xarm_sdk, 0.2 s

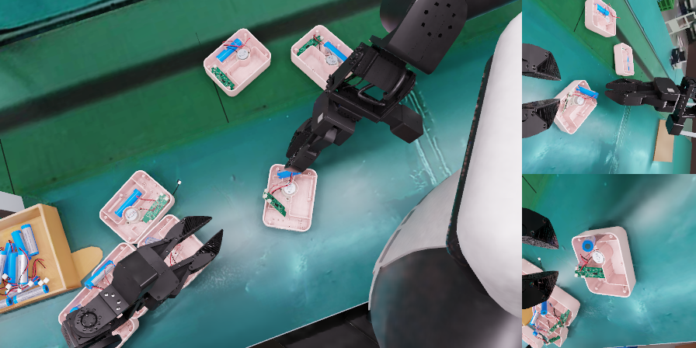R 270 -51 122, 16 57 -80, -40 78 48, 28. L 303 136 175, -15 -84 -53, -98 18 0, 23. Camera 207 125 943, 11 -15 -98, -80 -60 0
right.set_servo_cartesian([269.8, -50.5, 121.6, 149.4, 21.0, -164.6])
right.set_gripper_position(261)
left.set_servo_cartesian([302.8, 135.5, 175.1, 180.0, -58.2, -100.1])
left.set_gripper_position(213)

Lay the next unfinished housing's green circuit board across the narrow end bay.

right.set_servo_cartesian([263.3, -47.0, 122.4, 148.5, 20.2, -166.5])
right.set_gripper_position(265)
left.set_servo_cartesian([302.6, 135.4, 175.0, 179.9, -58.2, -100.0])
left.set_gripper_position(216)
